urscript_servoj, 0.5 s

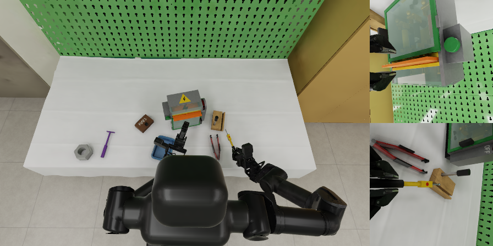R joints 16 -81 36 -123 -66 1 -23, 368 -288 93, 72 26 -64, 34 -94 0, 16. L joints 1 20 -52 -112 89 -36 15, 465 10 216, 96 -28 -3, 0 -12 99, 32. Camera -21 12 1269, 43 0 -90, 3 -100 1
servoj([0.2749, -1.4194, 0.6286, -2.1498, -1.1535, 0.0099, -0.4021]) # right
rq_move(216) # right
servoj([0.0106, 0.3529, -0.9007, -1.9554, 1.5503, -0.6272, 0.2588]) # left
rq_move(178) # left

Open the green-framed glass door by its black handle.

rq_move(254) # right
servoj([-0.2168, 0.2869, -1.0751, -1.7748, 0.9914, -0.3809, 0.9141]) # left
rq_move(176) # left
